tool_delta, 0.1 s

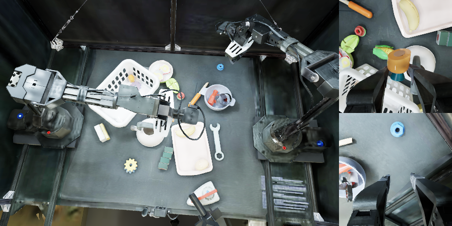R 290 812 548, 0 100 1, 73 -1 68, 31. L -6 753 266, 18 96 22, -13 25 -96, 28. Camera 942, 0 94 34, 100 0 0

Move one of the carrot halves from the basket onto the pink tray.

R500500500500500500501 L528529506500502500472
